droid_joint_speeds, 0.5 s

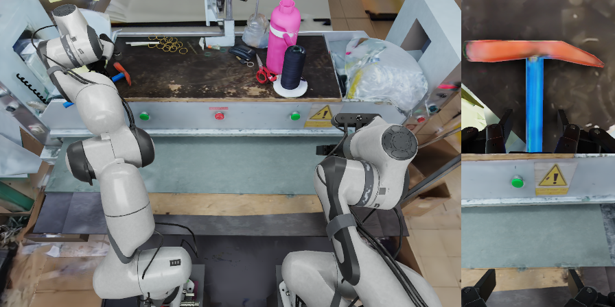R joints -4 -63 -7 -160 -3 126 -8, 352 -312 445, 47 -1 -88, -2 -100 -1, 88. L joints 11 45 21 -50 -16 101 75, 736 540 369, 13 5 -99, -75 -65 -13, 58. Camera -108 -1 1203, 51 2 -86, 1 -100 -2

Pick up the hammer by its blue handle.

[0.00, 0.00, 0.00, 0.00, 0.00, 0.00, 0.00, 0.01, -0.01, -0.01, 0.01, -0.01, 0.01, 0.01, 0.02, 0.94]
